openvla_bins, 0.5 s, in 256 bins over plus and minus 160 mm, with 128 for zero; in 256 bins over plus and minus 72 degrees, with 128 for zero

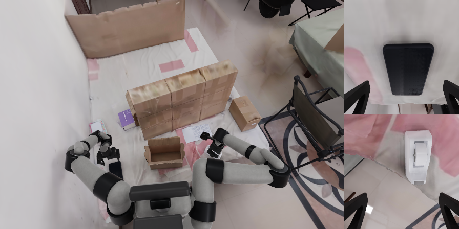R 261 214 1143, 2 54 84, 58 -69 44, 89. L -381 296 1197, 10 75 65, 96 -24 14, 89. Camera 1228, -2 -54 -84

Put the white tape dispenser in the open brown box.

126 123 177 128 126 125 196 128 128 128 128 128 128 255
